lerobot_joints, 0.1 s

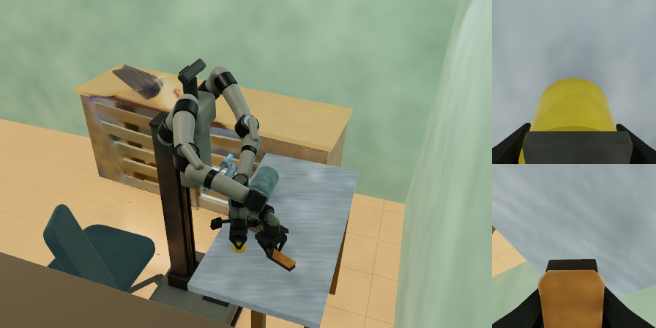R joints -56 58 -46 -64 -51 -60 -50, 476 -423 148, 13 -9 -99, 51 86 -1, 34. L joints -49 -34 -90 -50 -30 7 -73, 305 -300 34, 1 0 -100, -26 97 0, 55. Camera 743 -1456 1250, -28 78 -56, 94 34 0
{"right_j1.pos": -56.0, "right_j2.pos": 57.9, "right_j3.pos": -46.1, "right_j4.pos": -64.4, "right_j5.pos": -50.9, "right_j6.pos": -59.8, "right_j7.pos": -50.3, "right_grip.pos": 38, "left_j1.pos": -49.4, "left_j2.pos": -33.5, "left_j3.pos": -89.6, "left_j4.pos": -50.3, "left_j5.pos": -29.8, "left_j6.pos": 7.1, "left_j7.pos": -72.8, "left_grip.pos": 61}

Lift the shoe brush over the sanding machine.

{"right_j1.pos": -56.0, "right_j2.pos": 57.9, "right_j3.pos": -46.1, "right_j4.pos": -64.4, "right_j5.pos": -50.9, "right_j6.pos": -59.8, "right_j7.pos": -50.3, "right_grip.pos": 25, "left_j1.pos": -49.3, "left_j2.pos": -33.6, "left_j3.pos": -89.7, "left_j4.pos": -50.1, "left_j5.pos": -29.8, "left_j6.pos": 7.0, "left_j7.pos": -72.7, "left_grip.pos": 82}
